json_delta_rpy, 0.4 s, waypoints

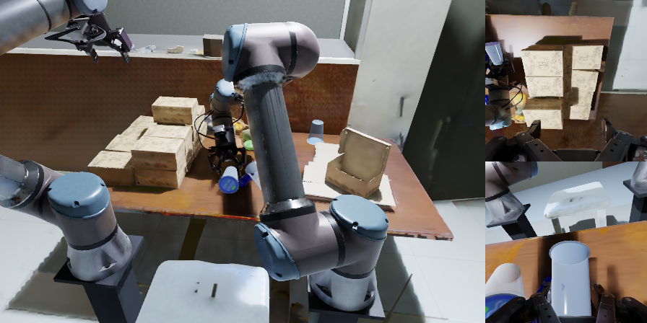R 378 24 23, -71 -24 -66, -9 96 -26, 59. L 370 366 414, 46 0 -89, -2 100 -1, 87. Camera -491 -128 643, 84 11 -53, 13 -99 0

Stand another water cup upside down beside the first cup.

{"right": {"position": {"x": 1.0, "y": -0.2, "z": 6.2}, "rotation": {"roll": 0.2, "pitch": 0.0, "yaw": 0.0}, "grip": 0.14}}
